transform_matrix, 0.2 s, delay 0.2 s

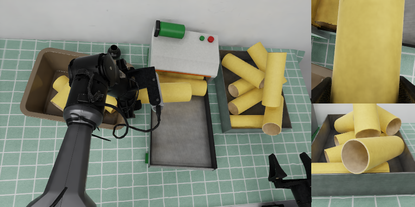R 178 -296 145, 96 -4 -28, -3 -100 2, 100. L 371 149 179, 16 -40 -90, -98 -13 -12, 55. Camera 156 206 733, 31 -19 -93, -7 -98 17
right matrix: 0.284 -0.035 0.958 0.178 0.009 -0.999 -0.039 -0.296 0.959 0.020 -0.283 0.145; gripper: 0.100
left matrix: 0.066 -0.984 0.163 0.371 -0.906 -0.128 -0.404 0.149 0.418 -0.121 -0.900 0.179; gripper: 0.055

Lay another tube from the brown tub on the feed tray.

right matrix: 0.283 -0.035 0.958 0.178 0.010 -0.999 -0.039 -0.297 0.959 0.021 -0.283 0.145
left matrix: -0.092 -0.994 0.064 0.374 -0.896 0.054 -0.441 0.091 0.435 -0.098 -0.895 0.154; gripper: 0.042
